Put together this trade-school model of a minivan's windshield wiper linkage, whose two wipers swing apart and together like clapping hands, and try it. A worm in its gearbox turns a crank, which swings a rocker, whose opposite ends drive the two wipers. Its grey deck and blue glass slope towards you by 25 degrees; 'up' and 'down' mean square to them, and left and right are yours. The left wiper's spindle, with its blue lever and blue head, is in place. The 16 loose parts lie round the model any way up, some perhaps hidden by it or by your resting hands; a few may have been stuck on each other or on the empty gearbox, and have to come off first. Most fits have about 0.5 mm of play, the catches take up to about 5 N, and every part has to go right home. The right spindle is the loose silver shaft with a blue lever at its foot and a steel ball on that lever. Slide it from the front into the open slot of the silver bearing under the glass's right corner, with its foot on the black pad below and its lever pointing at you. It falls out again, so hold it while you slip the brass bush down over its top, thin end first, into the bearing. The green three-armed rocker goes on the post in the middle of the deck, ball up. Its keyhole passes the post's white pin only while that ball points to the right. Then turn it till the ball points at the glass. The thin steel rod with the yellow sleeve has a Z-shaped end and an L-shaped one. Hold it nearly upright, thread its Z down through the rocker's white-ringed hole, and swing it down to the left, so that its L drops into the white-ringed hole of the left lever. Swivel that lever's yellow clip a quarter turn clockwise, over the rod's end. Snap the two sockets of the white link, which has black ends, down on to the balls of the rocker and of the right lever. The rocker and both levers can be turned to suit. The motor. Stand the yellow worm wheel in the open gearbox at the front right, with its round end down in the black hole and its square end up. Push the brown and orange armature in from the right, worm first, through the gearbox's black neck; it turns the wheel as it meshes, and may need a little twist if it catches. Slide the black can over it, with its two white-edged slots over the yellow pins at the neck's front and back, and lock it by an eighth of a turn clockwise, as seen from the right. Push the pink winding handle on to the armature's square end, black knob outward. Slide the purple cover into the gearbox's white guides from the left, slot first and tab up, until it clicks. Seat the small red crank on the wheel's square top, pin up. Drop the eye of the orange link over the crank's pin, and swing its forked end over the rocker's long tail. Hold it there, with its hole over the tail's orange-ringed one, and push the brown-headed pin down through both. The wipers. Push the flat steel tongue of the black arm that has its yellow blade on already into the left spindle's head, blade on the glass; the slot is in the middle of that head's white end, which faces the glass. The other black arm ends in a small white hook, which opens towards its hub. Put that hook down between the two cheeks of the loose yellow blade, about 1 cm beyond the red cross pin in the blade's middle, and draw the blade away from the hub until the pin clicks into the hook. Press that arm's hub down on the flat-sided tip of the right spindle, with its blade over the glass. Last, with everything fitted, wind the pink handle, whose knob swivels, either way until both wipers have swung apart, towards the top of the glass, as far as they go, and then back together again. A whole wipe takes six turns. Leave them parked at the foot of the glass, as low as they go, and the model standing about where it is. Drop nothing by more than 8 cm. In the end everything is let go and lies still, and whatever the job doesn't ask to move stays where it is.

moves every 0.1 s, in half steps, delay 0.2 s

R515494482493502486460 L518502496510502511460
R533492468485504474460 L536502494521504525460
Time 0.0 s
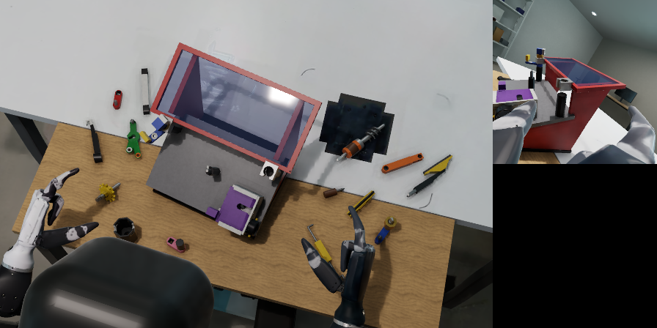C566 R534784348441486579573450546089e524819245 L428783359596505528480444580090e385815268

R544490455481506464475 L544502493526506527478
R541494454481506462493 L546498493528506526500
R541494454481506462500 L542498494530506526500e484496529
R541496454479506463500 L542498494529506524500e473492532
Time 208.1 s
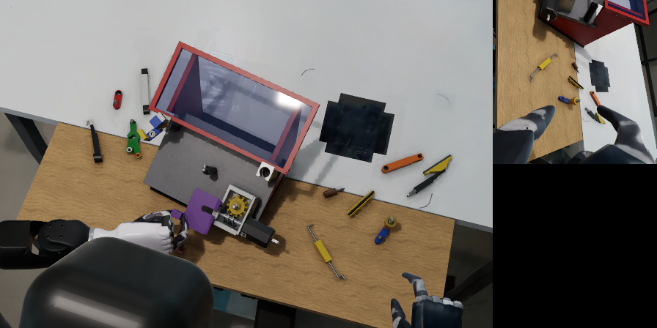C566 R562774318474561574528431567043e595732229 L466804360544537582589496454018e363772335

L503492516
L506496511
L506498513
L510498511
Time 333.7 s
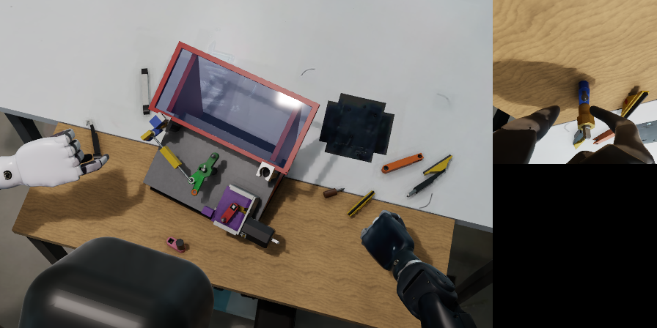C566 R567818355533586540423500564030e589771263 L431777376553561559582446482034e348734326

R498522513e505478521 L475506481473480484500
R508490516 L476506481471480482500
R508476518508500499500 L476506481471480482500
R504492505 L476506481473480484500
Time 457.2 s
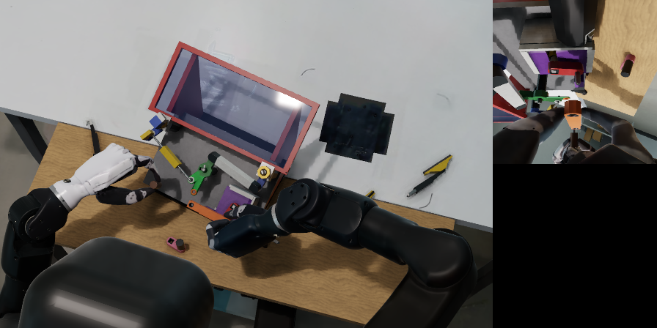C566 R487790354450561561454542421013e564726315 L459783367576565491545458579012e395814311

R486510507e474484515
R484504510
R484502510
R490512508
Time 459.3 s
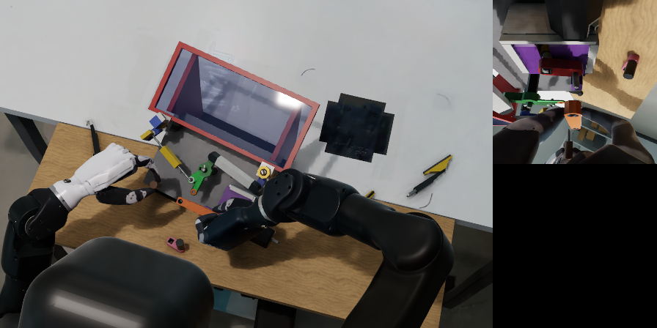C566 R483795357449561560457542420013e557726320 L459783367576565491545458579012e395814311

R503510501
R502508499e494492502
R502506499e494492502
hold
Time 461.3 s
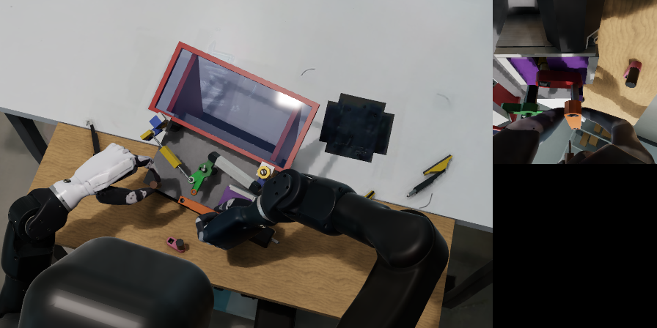C566 R484798358452563561455542421013e555726321 L459783367576565491545458579012e395814311

R504506499
R503506497
R504506499
R502504499
hold
R502502499
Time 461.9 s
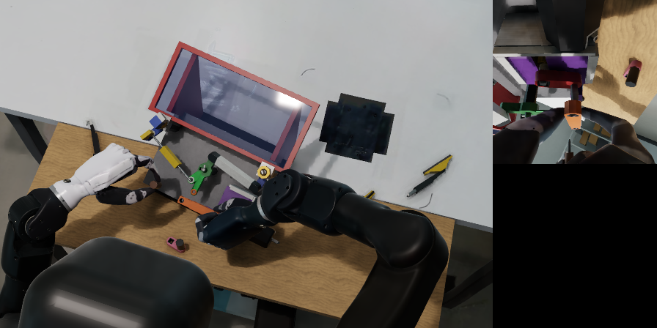C566 R483798358451562561455542421013e555726321 L459783367576565491545458579012e395814311

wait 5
R503502497
R505500496
R507500496
R505498496
R497490499
R496490499
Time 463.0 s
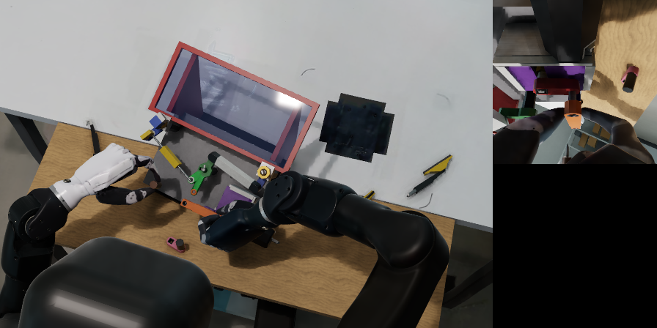C566 R485799357452564560456542421013e555727321 L459783367576565491545458579012e395814311

R494490502
R494490502
R494490502
R496494501
R497494499
R497496499
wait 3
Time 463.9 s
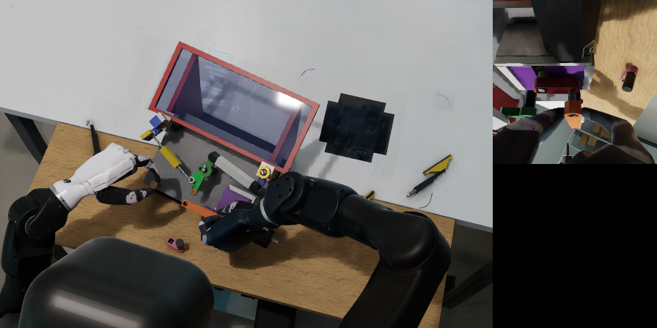C566 R485799357452564560456542421013e556727320 L459783367576565491545458579012e395814311

R499502503
R499504503
R501506504
R501506504
R501508504
R501510502
R499506503
R499504503
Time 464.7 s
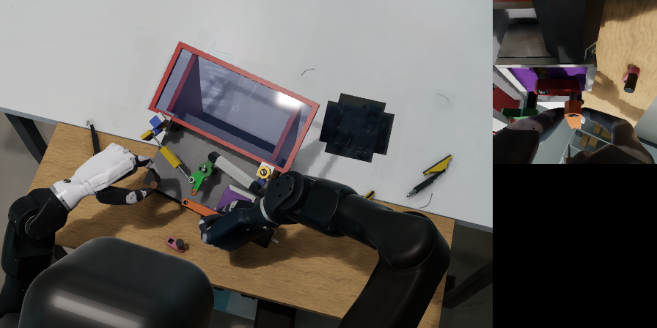C566 R485799358452563561455542421013e556727320 L459783367576565491545458579012e395814311

hold
hold
hold
R500502500499504498491
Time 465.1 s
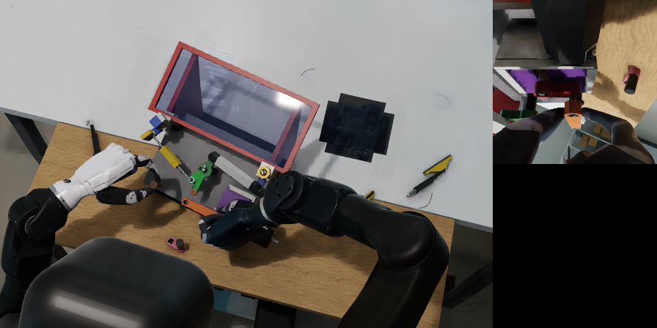C566 R485800358452563561455542421013e555727321 L459783367576565491545458579012e395814311

R501502502498508494491
R501502502499508498491
R501502502501508502491
R503502501501510502491
R505504502501510502491
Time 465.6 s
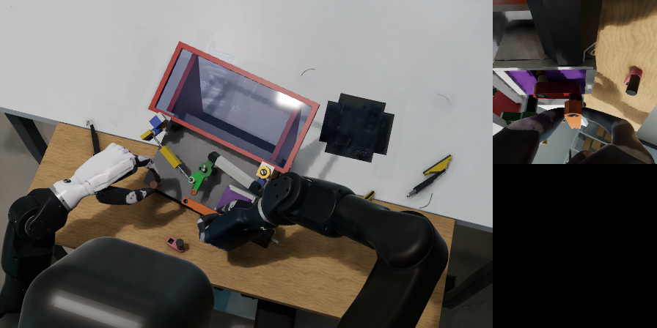C566 R485800359455564562453542422013e555727321 L459783367576565491545458579012e395814311

R506504500500506500491
R504502501
hold
hold
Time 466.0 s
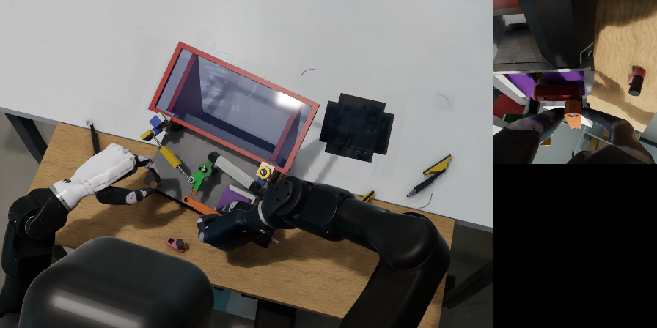C566 R485801359456563564450543425013e556728320 L459783367576565491545458579012e395814311

hold
hold
hold
hold
hold
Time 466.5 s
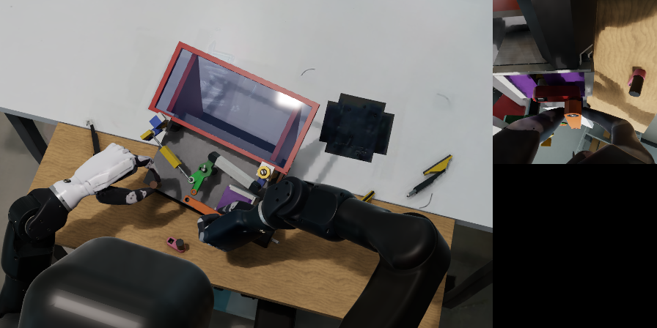C566 R485801359457563564449542425013e556728320 L459783367576565491545458579012e395814311

R501500502501504504491
R501500502502508506491
R502502499501510504491
R500502500501510504491
R500500500502510506491
R502500499502508506491
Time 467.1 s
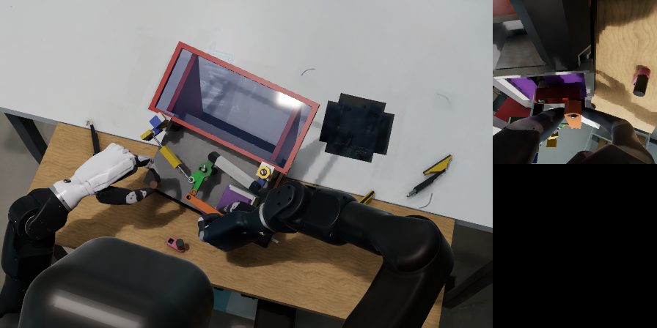C566 R485801359459562568445542428013e558729320 L459783367576565491545458579012e395814311

R502500499501508504491e503496497
R500500500501508504491e502496499
hold
hold
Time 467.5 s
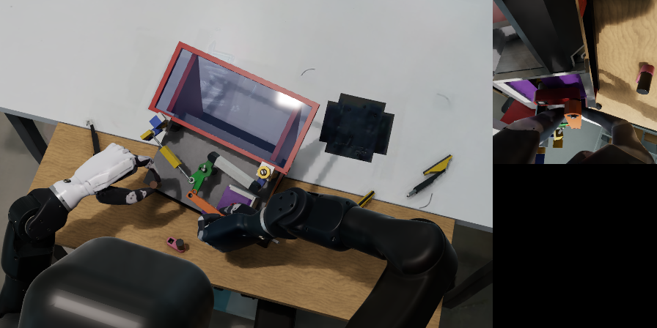C566 R485801359462560570439541432013e559729319 L459783367576565491545458579012e395814311

hold
hold
R500500500501506502491
R502498499501510504491
R504498499502510506491
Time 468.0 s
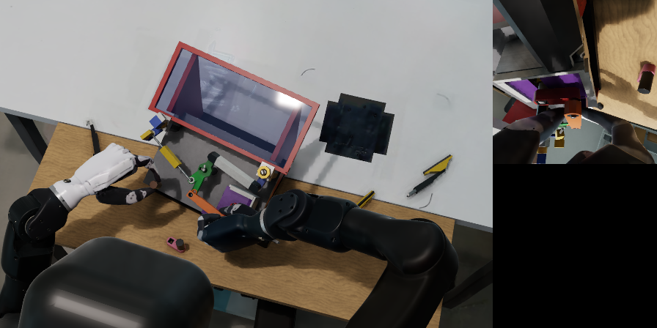C566 R485801359463559571438541434013e559729319 L459783367576565491545458579012e395814311

R504500501502510506491
R504500499501506504491
hold
hold
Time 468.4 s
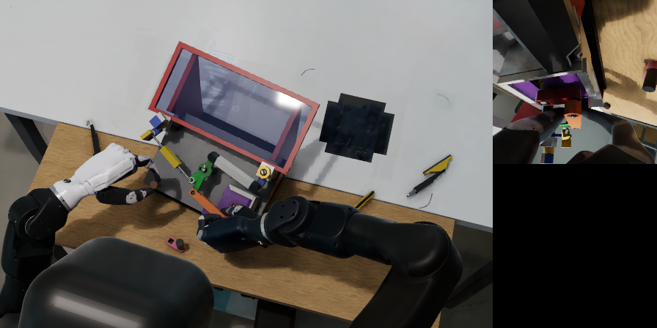C566 R486801359466558574433540438013e561730318 L459783367576565491545458579012e395814311

hold
hold
L520506497
L538510493
L537506490
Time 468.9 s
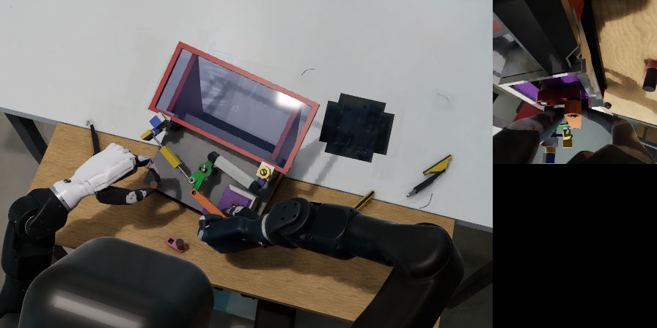C566 R486800359466557575432540438013e561730317 L459784368576565492544458579012e396814311

L533504491
L530504496501498497492
L532506493e539510491
L527504493
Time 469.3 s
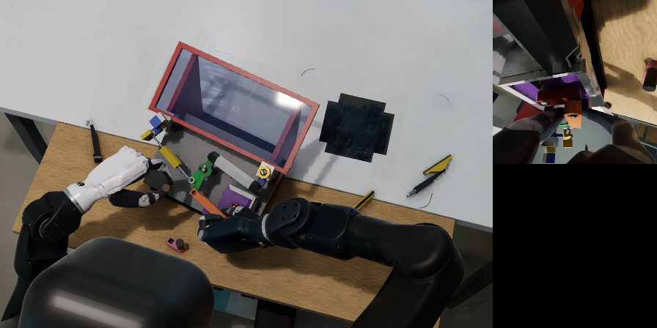C566 R486800359466557575432540438013e561730317 L465785367575565492544458579012e400815310

L523504494
L520504495
L518504496
L518504496
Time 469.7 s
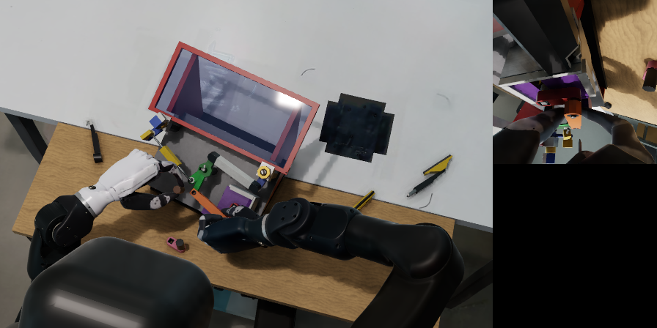C566 R486800359466557575432540438013e561730317 L470786366576564492543458580012e405817309

L516506499e526504495
L512504498e526504495
L508500499
hold
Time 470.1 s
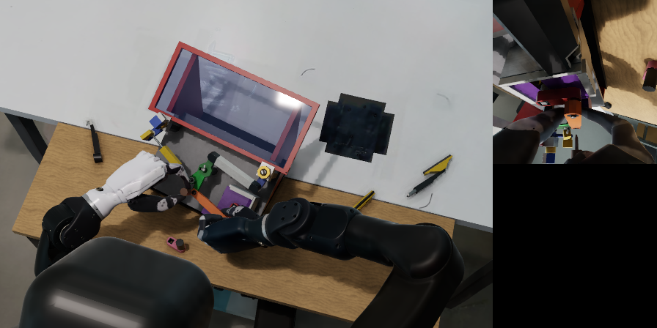C566 R486800359466557575432540438013e561730317 L473787365576564492544458579012e408817308

hold
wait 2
L500504500
L500506500
L500506500
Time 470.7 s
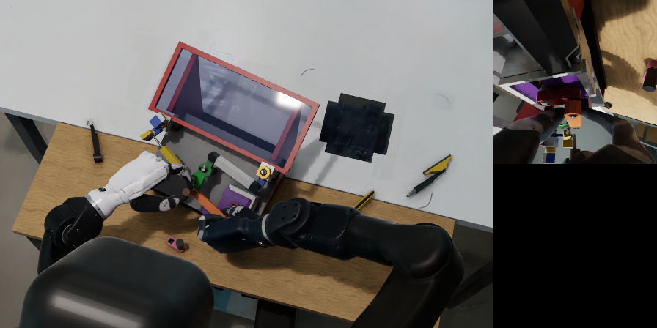C566 R486800359466557575432540438013e561730317 L473787365576564492544458579012e410818308

L500506500
L501506502
L501506502498498501492
L501508502
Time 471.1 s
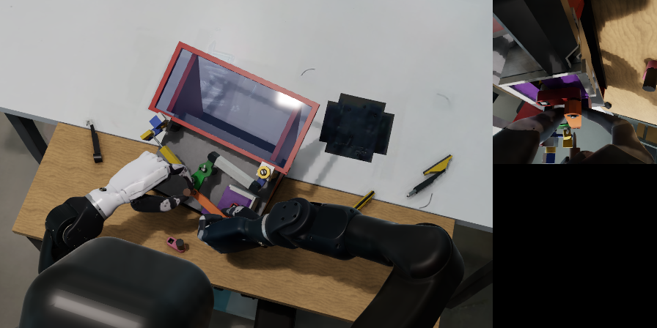C566 R486800359466557575432540438013e561730317 L474788366576564492544457579012e410818308

L503508501
L501508502
L501508502
L503508501
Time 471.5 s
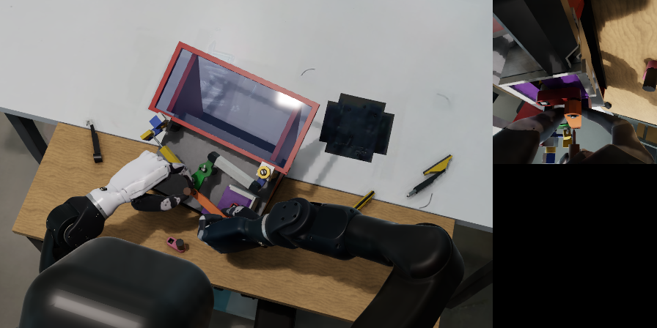C566 R486800359466557575432540438013e561730317 L473789366576564493543458580012e411818307

L503510501
L503512501
L501516502
L500516500
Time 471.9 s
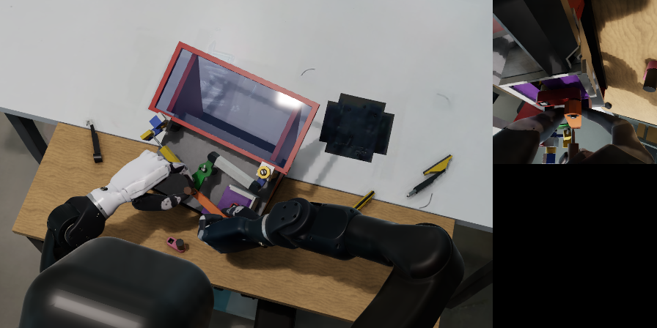C566 R486801359466557575432540439013e561730317 L474789367577564494543456579012e411818307

L500516500
L500514500
L500516500
L500516500
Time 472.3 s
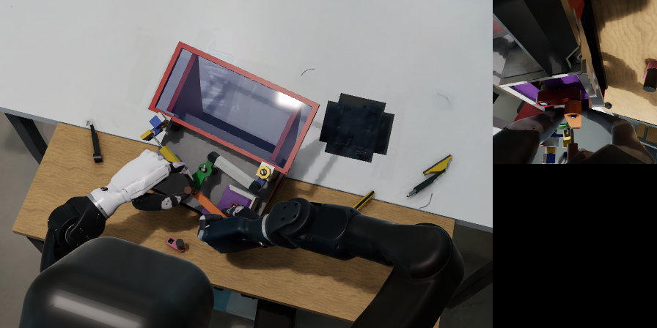C566 R486801359466557575432540439013e561730317 L474789367577564494543455579012e411818307

L500516500
L500514500
L500514500
L500514500
L500514500
L500514500
L500514500
L500514500
L500514500
L500514500
L499510498
L499508496
L498506494
L497504492
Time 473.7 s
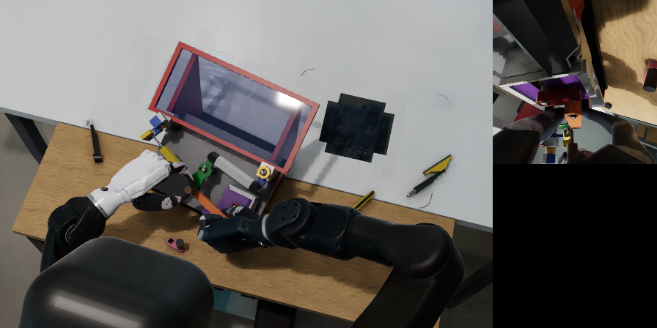C566 R486801359466557575432540439013e561730317 L474789367577563494543455579012e411818307

L496502493
L496498493
L496494495
L496486495
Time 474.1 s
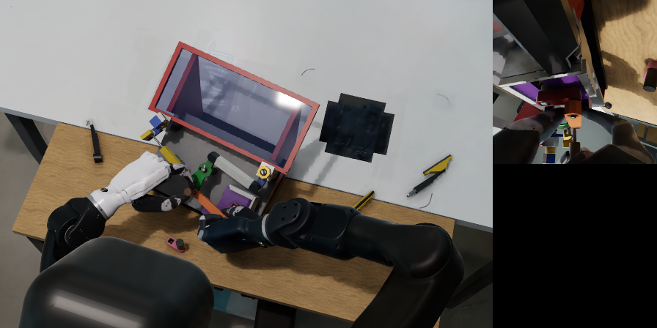C566 R486800359466557575432540439013e561730317 L473790366576564492543459580012e411818306

L499488496
L499490498
L497490499
L497490499
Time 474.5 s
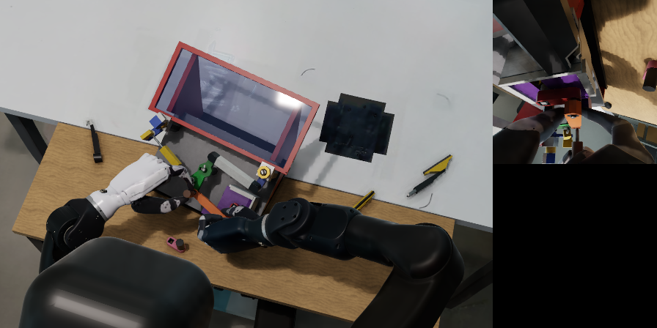C566 R486800359466557575432540439013e561730317 L473790366576564492543459580012e410818306

L499490498
L500492500
L500496500
hold
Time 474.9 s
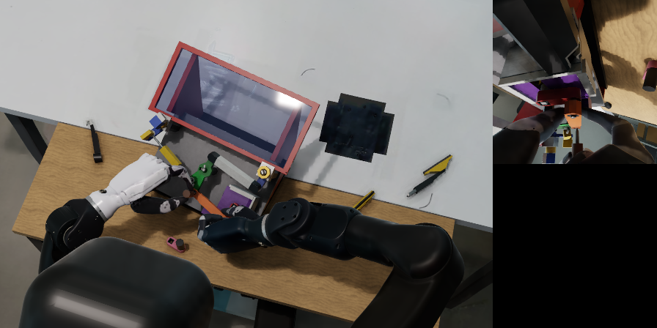C566 R486800359466557575432540439013e561730317 L473789365576564492543458580012e410818306

hold
L500500500
L501504502
L501506504
L501506504
L501506504
L501506504
L503508503
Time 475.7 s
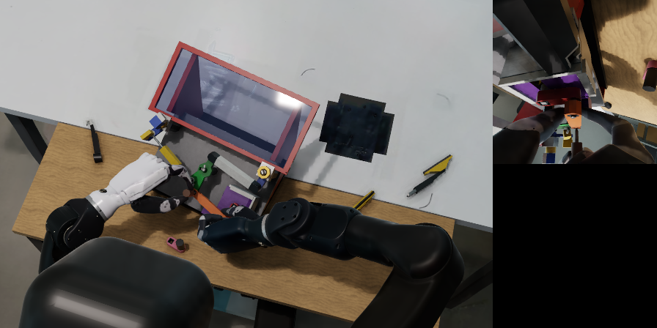C566 R486800359466557575432540439013e561730317 L473789366576564493543458580012e410818306

L503508503
L501508504498500501492
L501508504
L501506504
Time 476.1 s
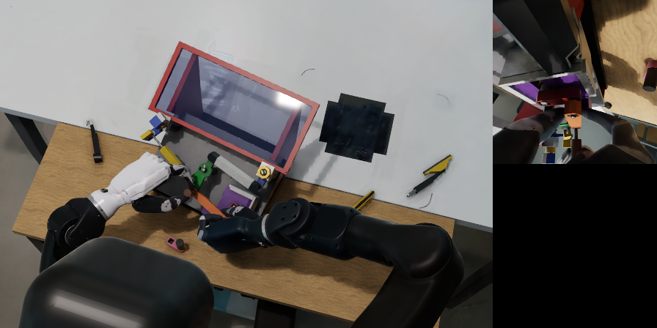C566 R486800359466557575432540439013e561730317 L474790366576565492544458580012e410818306

L501504502
hold
hold
hold
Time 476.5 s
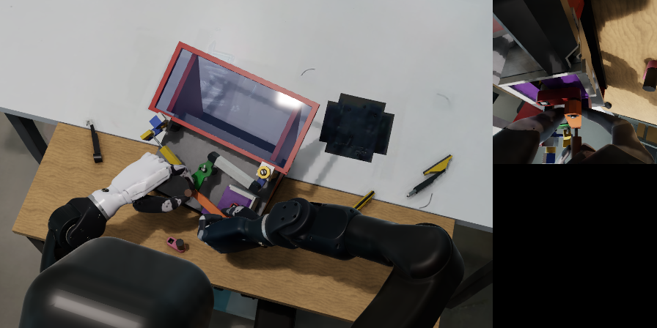C566 R486800359466557575432540439013e561730317 L474791367576565492544459580012e410818306

L501506504
L501508504
L501510504
L501512504
L502512506
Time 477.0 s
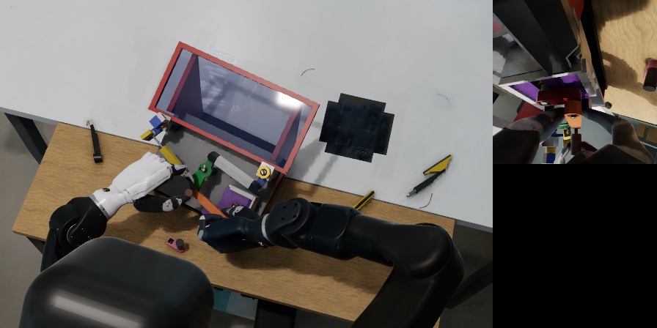C566 R486800359466557575432540439013e561730317 L474792367576565492544458580012e410818306

L502514506
L500514506
L500514506
L498516507494498502492
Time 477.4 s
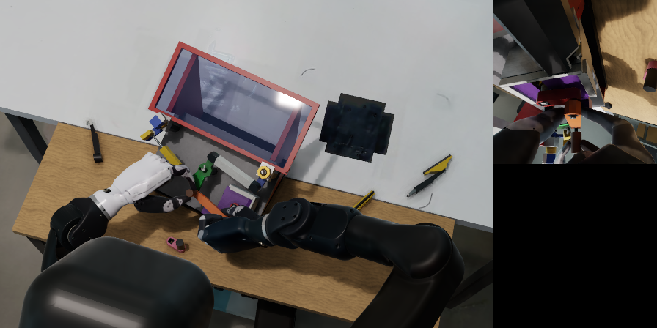C566 R486801359466557575432540439013e561730317 L474792367576565493544457578012e410818305

L498518507493498504492
L498516507493498504492
L498516507494496502492
L498516507494496502492
L498516507495498504492
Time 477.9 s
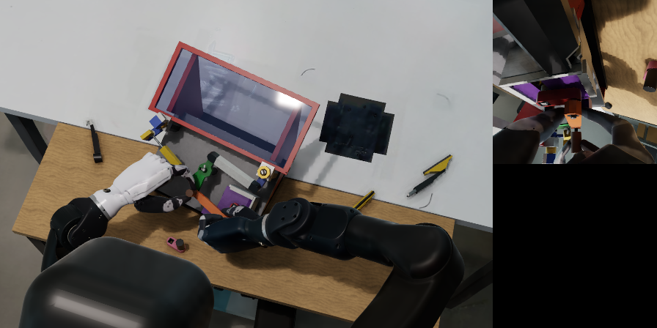C566 R486801359466557575432540439013e561730317 L474792367576564493544457578012e410818305

L498516507495498504492
L498516507495496504492
L498516507494496502492
L498516507495498504492
L498516507495498504492
L498516507495498504492
L498516507
L498516507494498502492
L500516506494498502492
R500500500500500500520 L500514506
R500500500500500500520 L498514507
R500500500500500500511 L498514507
R501500502500500500505 L500506500
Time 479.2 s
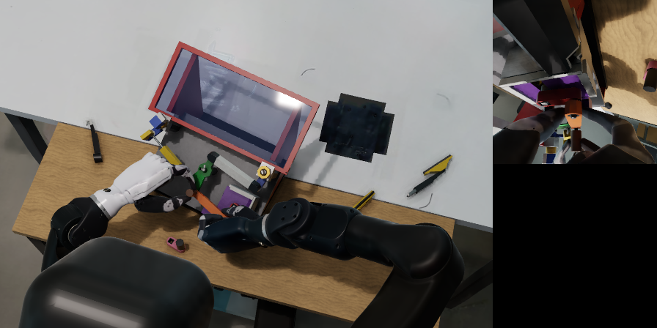C566 R486801359466557575432540439018e561730317 L474793368576564492544458579012e410818305

L500506500
L499506503
L501506502
R500494494 L500506500
R502490489 L500506500
R507480483 L500506500
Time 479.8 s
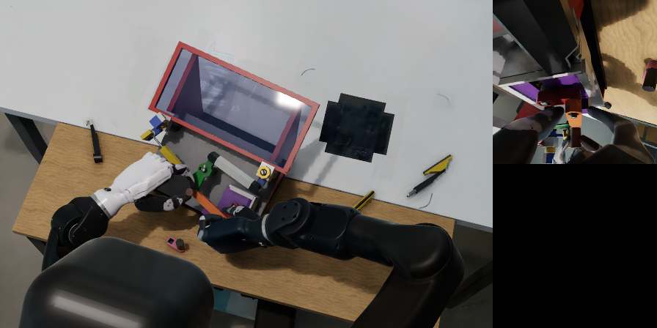C566 R486800359466557574432540438024e562730317 L474793368576565492544458580012e410818305

R511472477 L498506501
R507478485 L498506501
R508490499 L500506500
R506498504 L500504500
